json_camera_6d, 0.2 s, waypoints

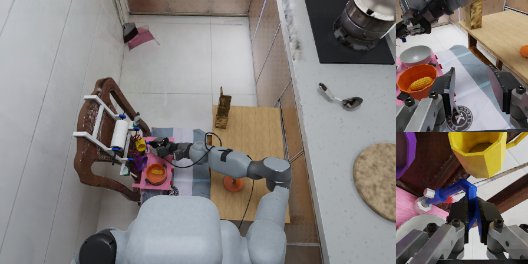R -243 56 1287, -83 -16 53, -4 -94 -35, 12. L -154 318 1107, 40 -64 66, 91 39 -17, 35. Camera 1420, 1 -41 -91
{"right": {"position": [-0.243, 0.056, 1.287], "rotation": [-0.557, 0.311, -0.770, -0.041, -0.937, -0.348], "gripper": 0.012}, "left": {"position": [-0.154, 0.318, 1.107], "rotation": [0.148, -0.665, -0.732, 0.906, 0.389, -0.170], "gripper": 0.035}}

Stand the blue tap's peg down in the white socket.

{"right": {"position": [-0.242, 0.058, 1.290], "rotation": [-0.564, 0.312, -0.765, -0.049, -0.937, -0.346], "gripper": 0.000}, "left": {"position": [-0.154, 0.318, 1.107], "rotation": [0.148, -0.664, -0.733, 0.905, 0.389, -0.170], "gripper": 0.035}}
